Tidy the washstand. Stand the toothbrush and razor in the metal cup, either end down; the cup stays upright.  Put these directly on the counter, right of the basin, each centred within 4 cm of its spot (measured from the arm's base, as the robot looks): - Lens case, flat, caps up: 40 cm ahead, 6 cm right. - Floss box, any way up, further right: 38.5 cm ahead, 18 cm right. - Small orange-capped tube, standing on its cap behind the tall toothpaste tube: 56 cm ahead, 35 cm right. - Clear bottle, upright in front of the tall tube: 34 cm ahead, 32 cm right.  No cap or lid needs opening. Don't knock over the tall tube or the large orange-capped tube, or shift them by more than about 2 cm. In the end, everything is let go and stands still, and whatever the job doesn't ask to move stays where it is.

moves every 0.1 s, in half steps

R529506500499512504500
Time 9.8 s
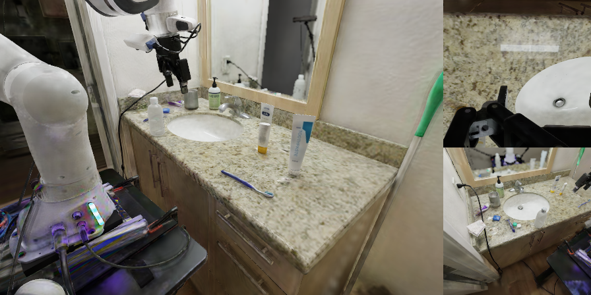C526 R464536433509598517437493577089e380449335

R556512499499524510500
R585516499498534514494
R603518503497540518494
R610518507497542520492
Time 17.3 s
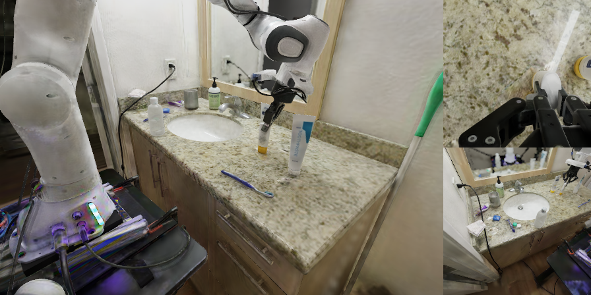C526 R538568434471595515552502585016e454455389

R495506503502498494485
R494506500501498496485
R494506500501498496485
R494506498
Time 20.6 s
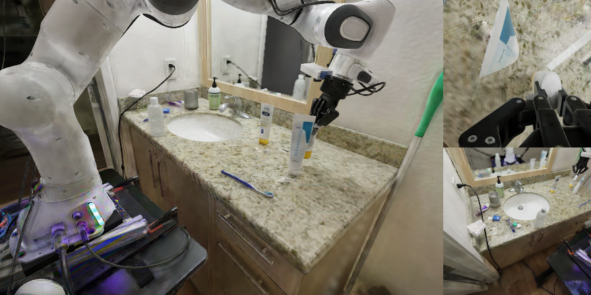C526 R569561411471596504502497600016e473474386

R509518482493486504490
R509516484493490504490
R511512484493494502490
R513510483493496502490
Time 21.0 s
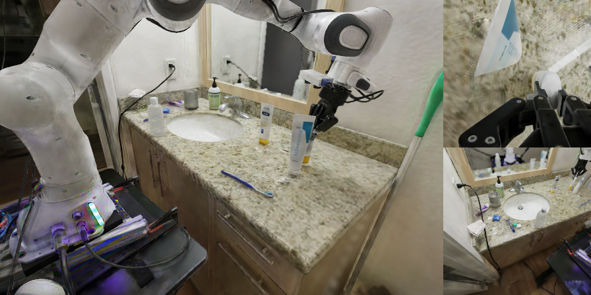C526 R569565411469595502499498600016e475476386

R513504483494496500490
R515504483494496500490
R515504483494496498490
R514504485
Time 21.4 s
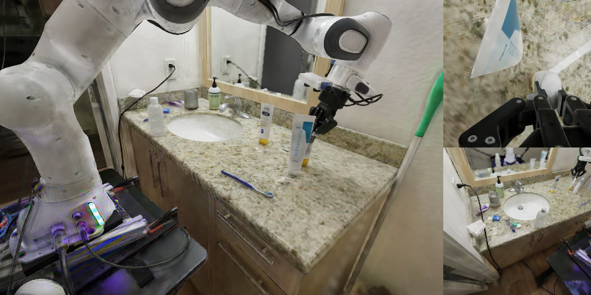C526 R568567411468595502499498600016e475477387

R514504485
R514500485
R512498485
R512498485
R512498485
R512498485
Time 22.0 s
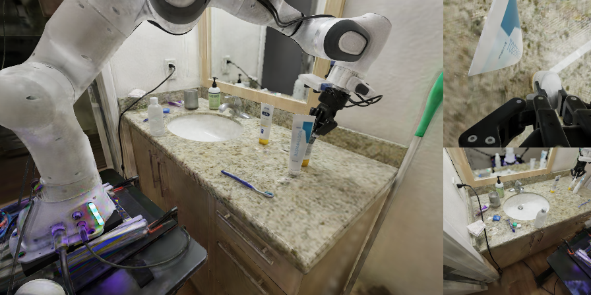C526 R569568411469595501498498600016e475478387

R512498485
R512498487
R511498491
R508498494
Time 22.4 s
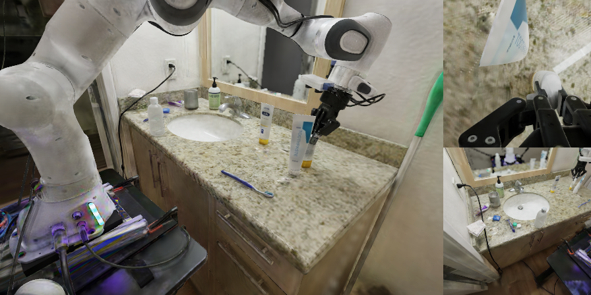C526 R570568409470595499497500600016e476478386

R503498497
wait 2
R496498501
R496498501
R496498501
R496498501
R496498501
R496498501
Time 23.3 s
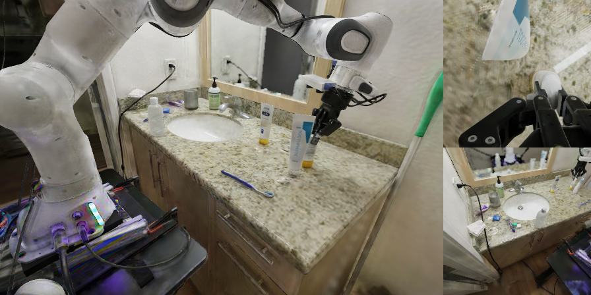C526 R571568409470595499497500600016e476479386

R496498501
R496498499
hold
hold
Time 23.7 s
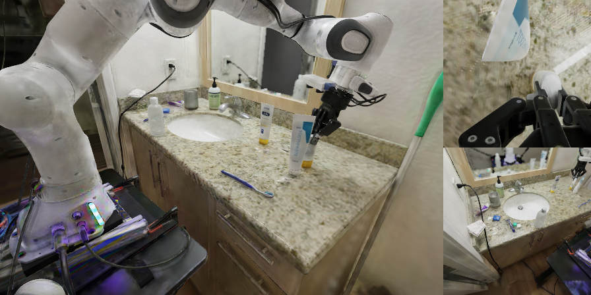C526 R570568409469595499497500600016e476479386

hold
hold
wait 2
R499498502502502501535
R499498502502502501535
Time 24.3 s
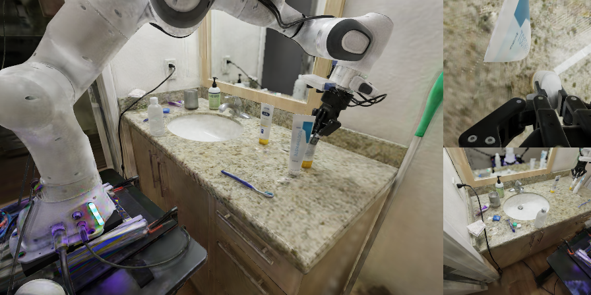C526 R570568409469595499497500600020e476479386

R499498502502502501535
R499500502500500500526
R499500504500500500517
R499502504500500500508
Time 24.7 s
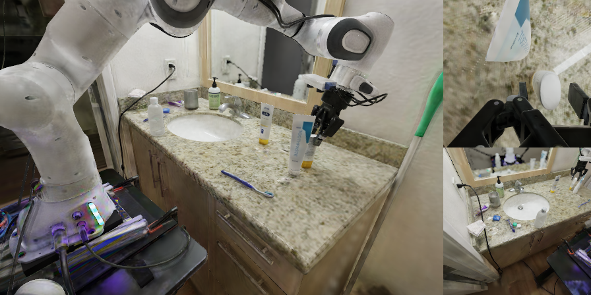C526 R570567409469595499497500600051e477479386

hold
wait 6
R504478501
R508456500502500501500
R512438501
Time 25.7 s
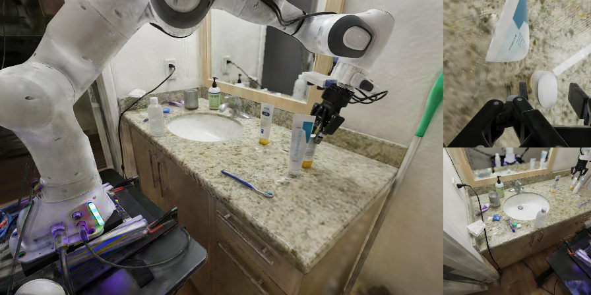C526 R570564409469595499497500600051e477479386

R517428498502498501500
R517426498504498501500
R516430500504496501500
R516432502506494502500
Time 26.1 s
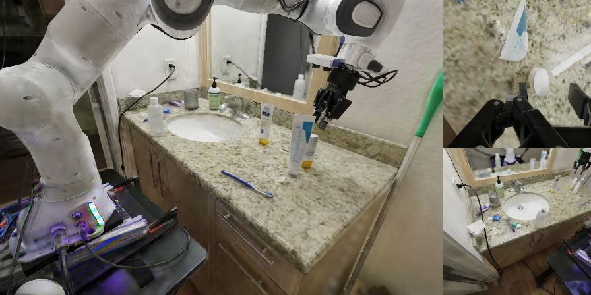C526 R571552409468595499496499600051e478481385

R516434502506494502500
R505416514510490503500
R493398525512486503500
R479416538512486501500
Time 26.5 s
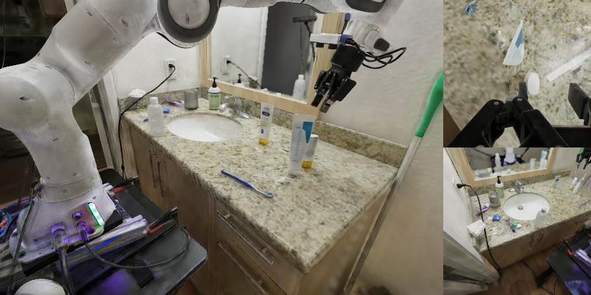C526 R570541410465594500492498600051e480485384

R473444546510486501500
R462470550508488502500
R449476550507488504500
R431488554507488506500
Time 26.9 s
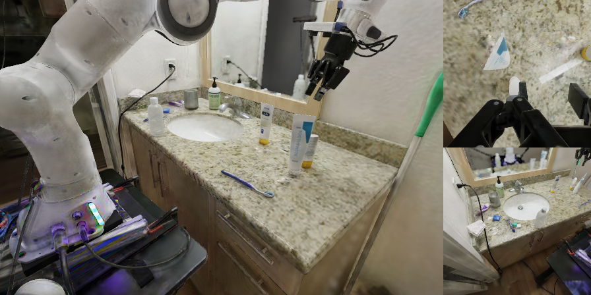C526 R566534417465594500485494599051e478483386

R423496555507490504500
R416504558507490504500
R408510556505492504500
R404516555505492504500
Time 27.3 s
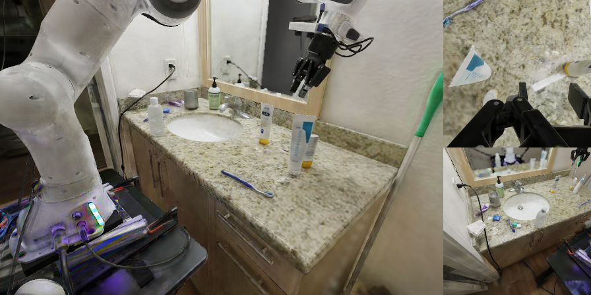C526 R556534427462593499480493598051e471473389

R403518552503492503500
R403520550504494501500
R403522550502494501500
R406522549502496501500
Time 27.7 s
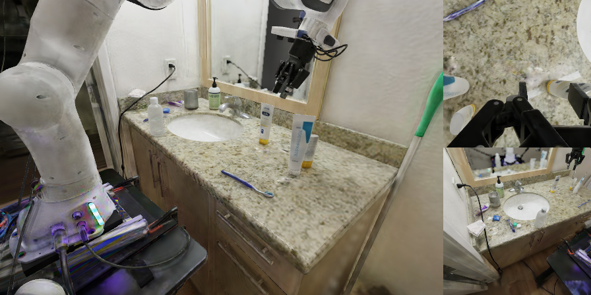C526 R545538436460592498474491596051e464465391

R406520549502496501495
R408520549500496500495
R408520549500496500500
R410522550501496498500
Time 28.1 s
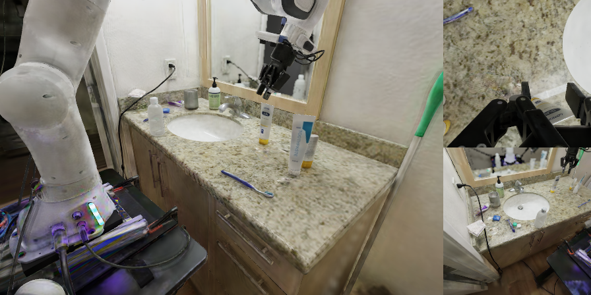C526 R533541445458591496469490595045e458461393

R410522550499498498500
R412522548499498498500
R412520548499498498500
R414520549499496498500
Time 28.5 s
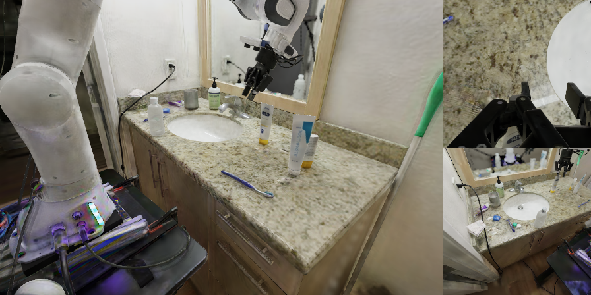C526 R523544453457590493466491594045e454458395

R415520547499496498500
R415522547499496498500
R416522548499498498500
R416522548499498498500
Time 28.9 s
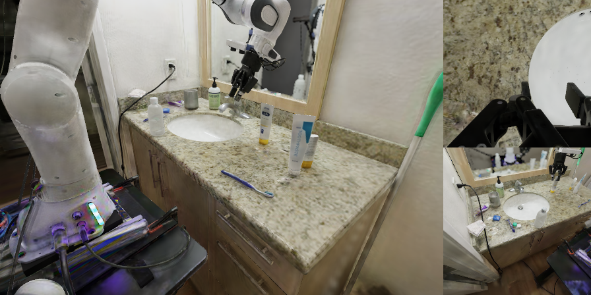C526 R510547463456589489461492592045e450457398

R418522548499498498500
R418520550499496498500
R418520550499496498500
R418520550498498499500
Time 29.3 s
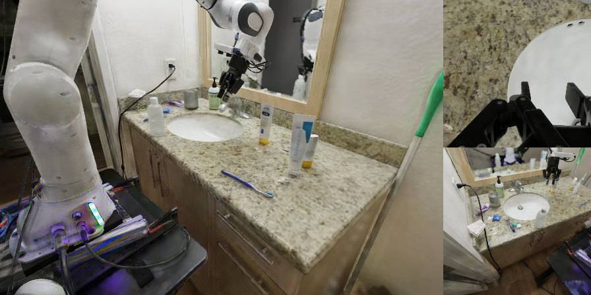C526 R498550471455588485456493590045e447456401

R420522551498498499500
R422524551498498499500
R423528555499498498495
R422530557498498499495
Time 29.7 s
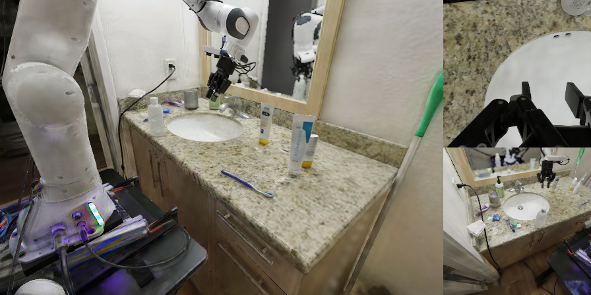C526 R486552479455588482452494588042e445457404

R422532557498496499500
R423532560498496499500
R425532560498498499500
R429530563496498499500
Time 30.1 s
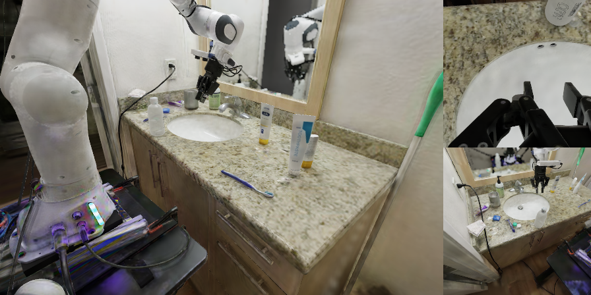C526 R474556487456587478448495585040e443458408

R430528566496498499500
R431528568498496499500
R431528568498496499500
R431528568496496499500
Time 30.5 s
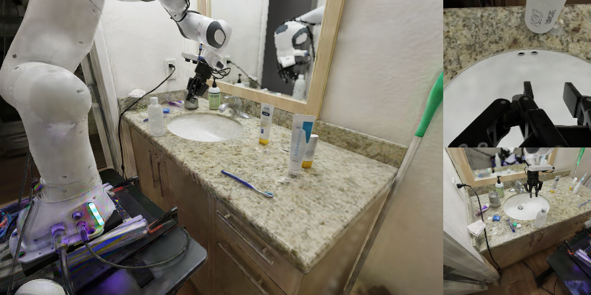C526 R463560496456586474444496583040e441462414

R431526568496496499500
R432526566496496499500
R433526564494496498500
R433526563494494498500
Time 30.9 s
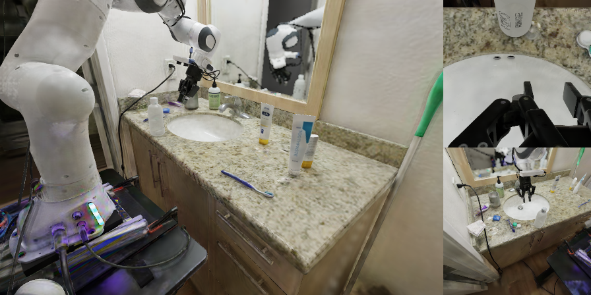C526 R451563505456585472441496581040e439467420

R433524563492494498500
R433524563492494498500
R433524563492494498500
R436524561494494498500
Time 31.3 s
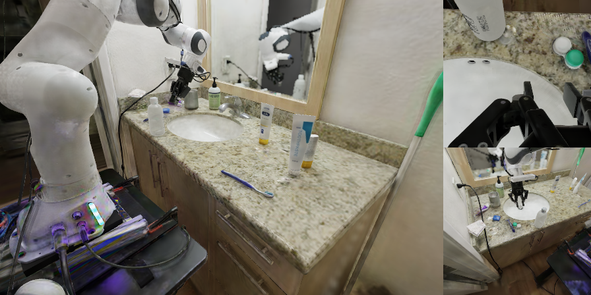C526 R440566514457584468438497578040e437474427

R441524556494494498496
R446524552494496498500
R451524551494496498500
R451524549495498496500
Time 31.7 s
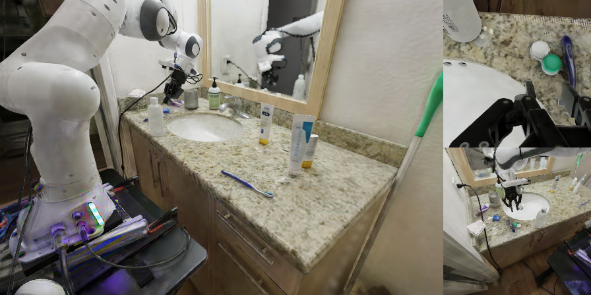C526 R431570521457583465435498576036e435482433

R452530545495496496500
R456534540496496499500
R467528530
R474526526497498497500
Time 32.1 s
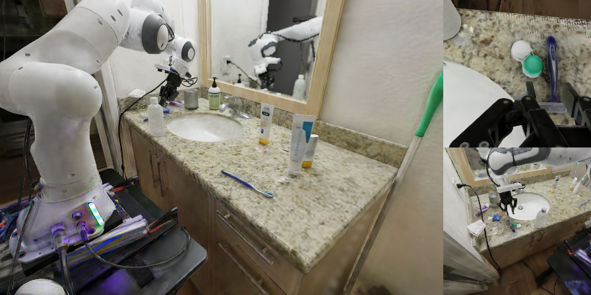C526 R425573526457582463433498574036e432489438

R480520521497498497500
R480516519
R480516519497498497500
R481514516e483548518
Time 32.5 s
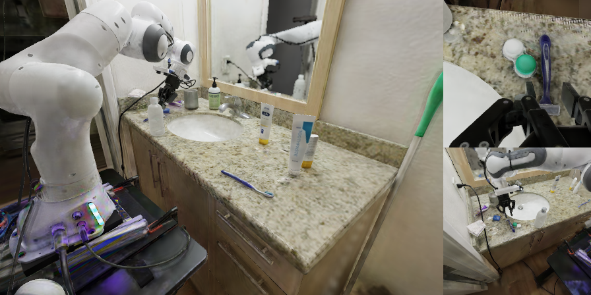C526 R421576528457582461431498573036e431496440

R486510513
R489512509
R493514504497500495500
R493516502
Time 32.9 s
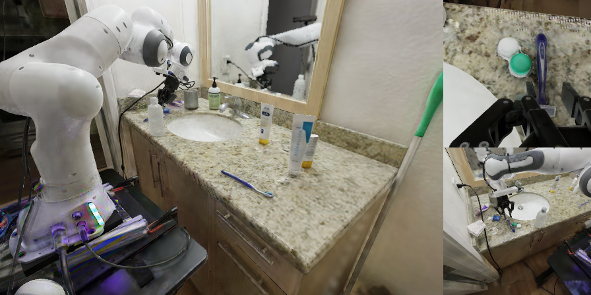C526 R420578529457581461431498572036e430499442

R494514500
R496510501
R498506501
R497502503
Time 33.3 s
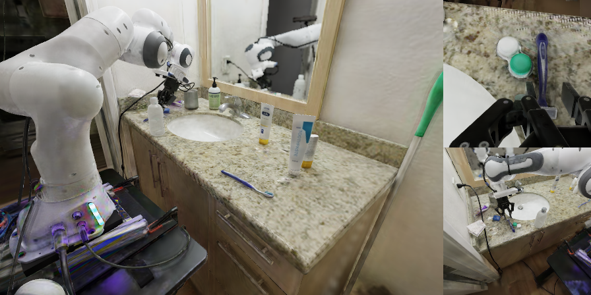C526 R420580529457581460431498572036e430500442

R499502504
R497502503
R497502503
R498502501
R498502501
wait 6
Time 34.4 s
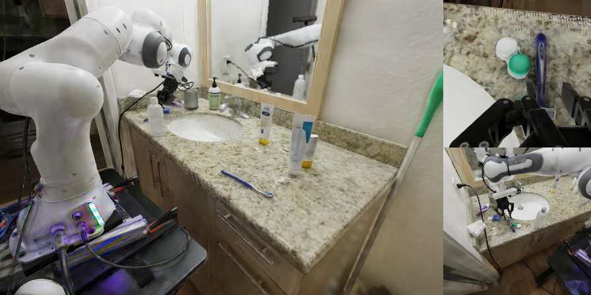C526 R419580529458582460431500572036e429500442

hold
hold
hold
hold
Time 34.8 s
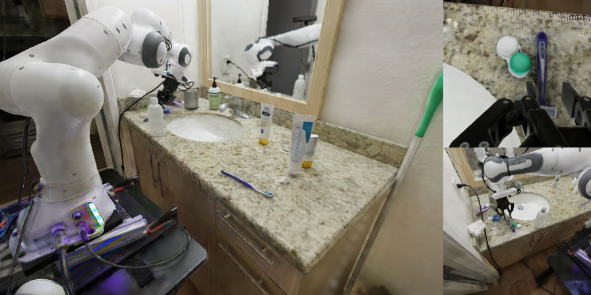C526 R420580529459582460431501572036e429500442

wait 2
R499514498
R495524495502502501500
R495532495502504501500
R494532492
R495526488
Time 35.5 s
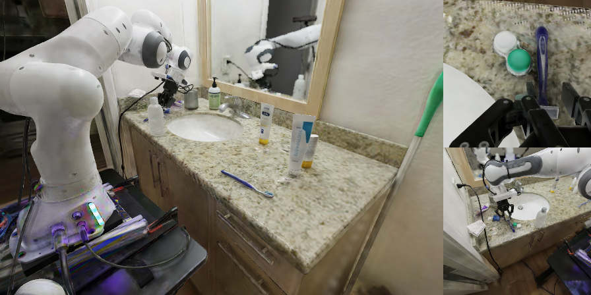C526 R419584529459582461432501573036e429500442

R495520488
R495518488
R495514488
R495512488
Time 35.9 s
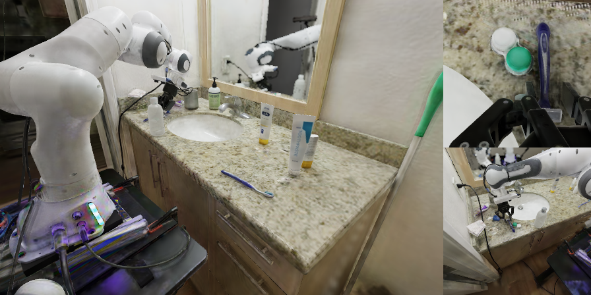C526 R418587528459582461432501573036e429500442

R495510488
R496506491
R496500491
R498498491
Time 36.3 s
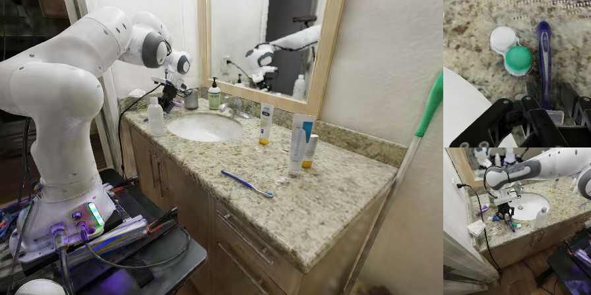C526 R418589528459582461432501573036e429500442

R498496491
R498496491501502502464
R498496491501502502464
R498496491501502502467
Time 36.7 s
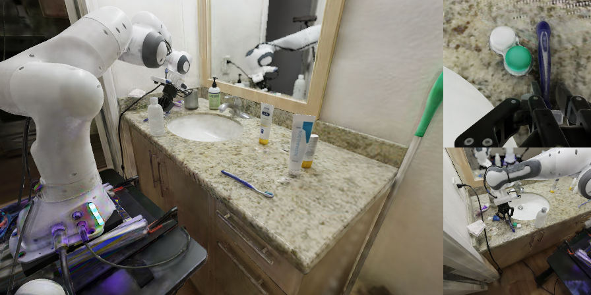C526 R418589528459582461432501573020e429500442

R498498491501502502476
R498498491499502502486
R497498489499500504487
R495498488499500504487
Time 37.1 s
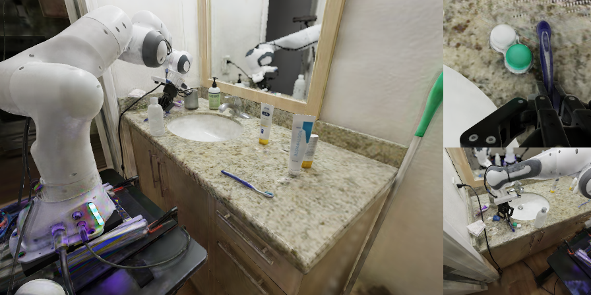C526 R419588528459583462432501574013e429499442

R493500488499500504487
R493500488
R493500488
R493498488
R493498488
R492498490
R494498492
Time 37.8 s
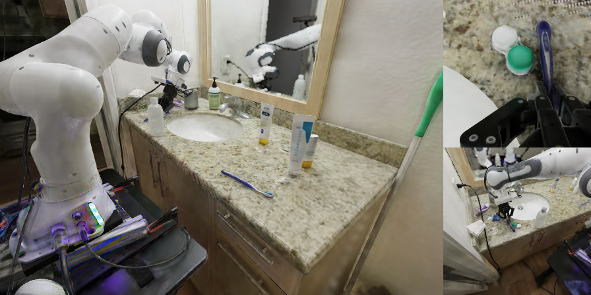C526 R419588528459583461432501574013e429499442

R493498494
R493498494
R493498494
R493498494
R493498494
R493498494
R493498494
R495498496
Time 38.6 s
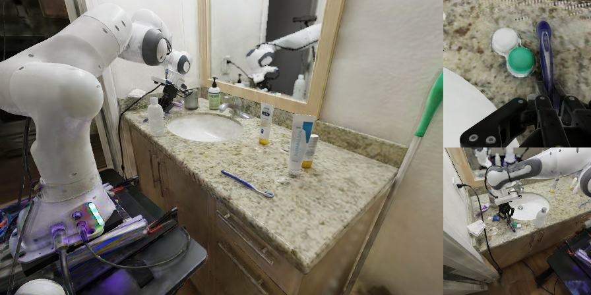C526 R418588527459582461433501574013e430498441

R497498497
R496498499
hold
hold
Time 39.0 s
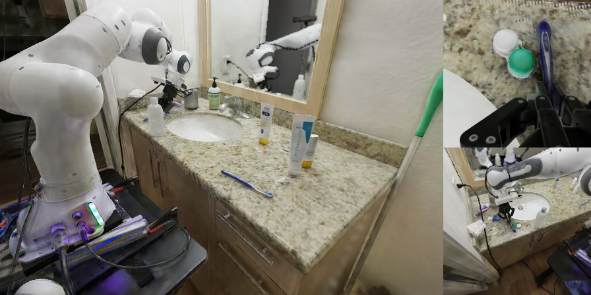C526 R418588527458582461433501574013e430497441

hold
hold
hold
hold
hold
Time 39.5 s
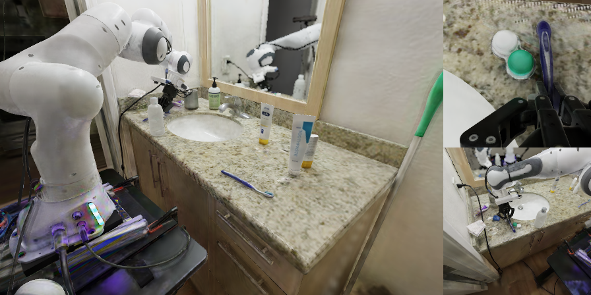C526 R418588527458582461432500574013e430497441

R507476506504498499490
R511452511511498499490
R515446514518496497490
R515450512522494496490
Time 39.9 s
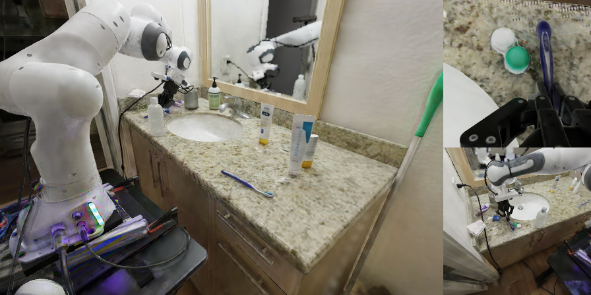C526 R419583530458584466432495573013e430493440

R515458506522492496490
R512468501522492494490
R520460510531490492490
R528448518540486490490
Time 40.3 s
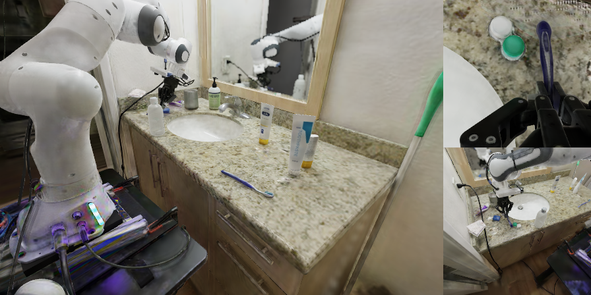C526 R422577534462590478429486569013e430483435

R539436525543484487490
R544428529541484486490
R547428532539484486490
R546432536535484485490
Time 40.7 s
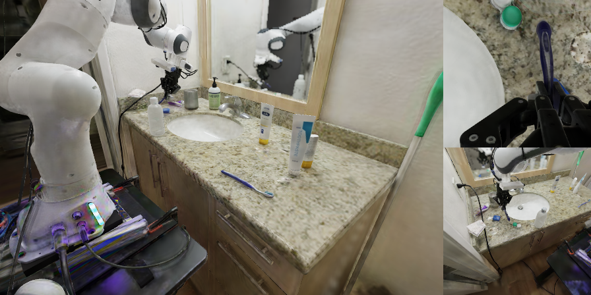C526 R428566540467595497423476560013e430472428

R547438542538484481490
R549440547539482478490
R549440547542482474490
R551440547541480472490
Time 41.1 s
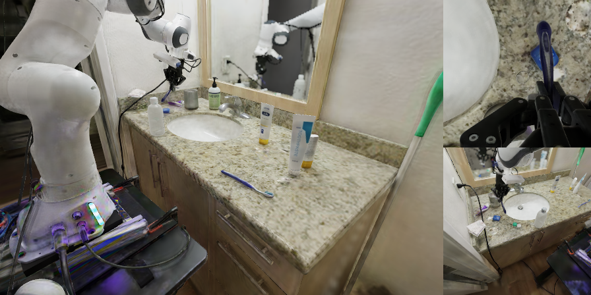C526 R436557549476596516417471548013e430466423

R551438547541480470490
R551436547542480468490
R549436549538482469490
R549438549531484469490
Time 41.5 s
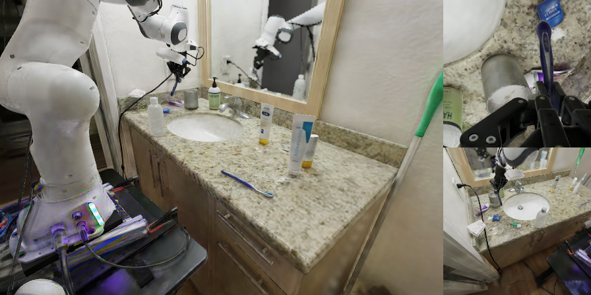C526 R443547557487592536410474535013e429461419

R548438551529484471490
R551438557529484471490
R552444560532484467490
R551448562535484464490
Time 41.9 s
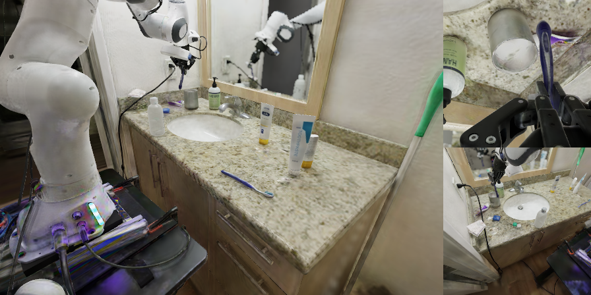C526 R451537565496586551405481525013e429460418

R540466550530486465490
R527482538525488468490
R517494529520490472490
R512498526517490476490
